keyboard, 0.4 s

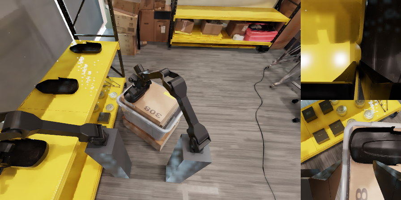R -107 755 684, -46 84 28, 55 2 83, 44. L -667 711 142, -9 99 14, 5 -14 99, 3. Camera 799, 1 79 61, 100 -1 0

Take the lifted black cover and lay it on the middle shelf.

R> a12 f94 s5 i5 q11 j1 L> x3
